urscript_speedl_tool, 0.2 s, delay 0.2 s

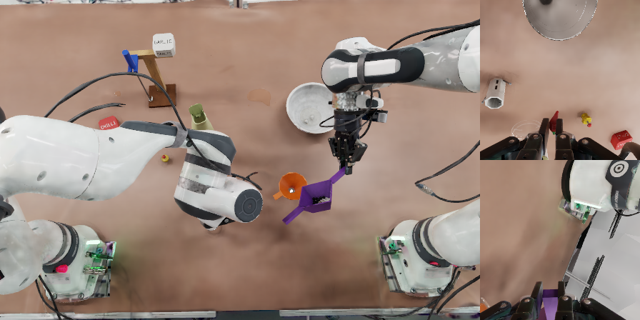R 300 881 282, 3 56 -83, 41 -76 -50, 19. L -117 932 260, -37 85 37, -92 -27 -30, 9. Camera 1055, -1 94 33, 100 1 0

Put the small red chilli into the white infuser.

speedl(in_tool([-0.012, -0.012, -0.017, -0.30, 0.01, 0.18]), a=5) # right
rq_move(255) # right
speedl(in_tool([-0.019, -0.046, -0.026, 0.08, -0.68, -0.19]), a=5) # left
rq_move(230) # left
